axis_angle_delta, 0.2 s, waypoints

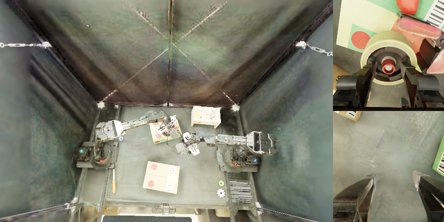R 42 -130 123, -12 21 -97, 89 46 0, 54. L 155 7 153, -11 -10 -99, 63 -78 1, 40. Camera -175 8 1137, 44 0 -90, 2 -100 1

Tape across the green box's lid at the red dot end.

right position: -0.3 0.0 0.1; rotation: -0.02 -0.45 0.90 0.6; gripper: 5.5
left position: -0.1 0.5 0.3; rotation: 0.72 0.69 0.10 0.9; gripper: 4.1
